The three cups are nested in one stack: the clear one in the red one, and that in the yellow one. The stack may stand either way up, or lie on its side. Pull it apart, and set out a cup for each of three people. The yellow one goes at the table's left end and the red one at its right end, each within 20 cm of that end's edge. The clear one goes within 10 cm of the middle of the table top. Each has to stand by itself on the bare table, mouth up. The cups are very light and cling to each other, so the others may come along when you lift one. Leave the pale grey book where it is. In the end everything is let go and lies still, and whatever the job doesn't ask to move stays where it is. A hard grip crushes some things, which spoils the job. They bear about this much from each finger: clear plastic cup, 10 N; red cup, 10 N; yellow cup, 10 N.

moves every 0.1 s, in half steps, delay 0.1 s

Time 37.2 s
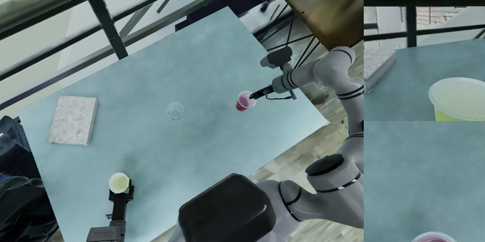C574 R568680332475596516586514549003e618619280 L434703247493535593600500508056e442628143

R540508523500510500500 L460492477502490501500
R543508522500510500500 L460490477502488501500
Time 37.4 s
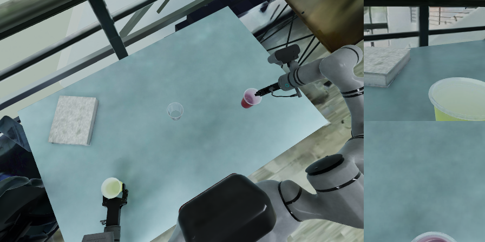C574 R574682335476596516589514544003e619619279 L428703243488535593599500513056e442627142

R554510531502510501500 L447490468502484501500
R564512533501514498500 L438492459502484501500
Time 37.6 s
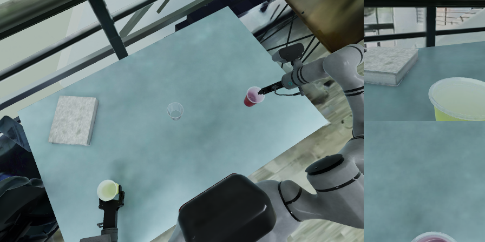C574 R578683338477596517590515542003e619618278 L424702240484535592599500517056e442626142

R541506521500510500500 L461492475503490499500
R540506523502510501500 L462492478502490501500
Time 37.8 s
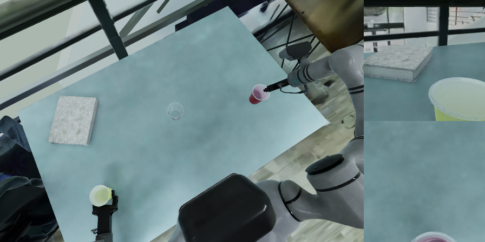C574 R584684340478596518592514537003e620618278 L418702236479535591598500522056e443625141

R553510532502512501500 L451492472502486501500
R566512534501514498500 L443496463502484501500
